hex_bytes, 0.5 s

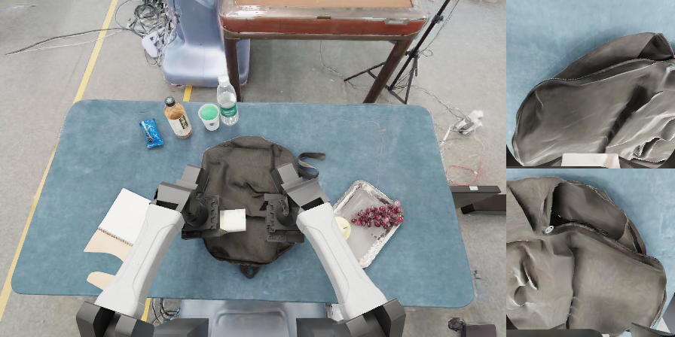R 17 746 156, -20 98 -2, 1 -2 -100, 74. L -88 760 162, 19 98 -1, -5 2 100, 55. Camera 885, -1 92 39, 100 1 0

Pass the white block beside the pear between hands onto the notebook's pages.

96980472B7FC8017F700CAEF8697517FE7FF803767
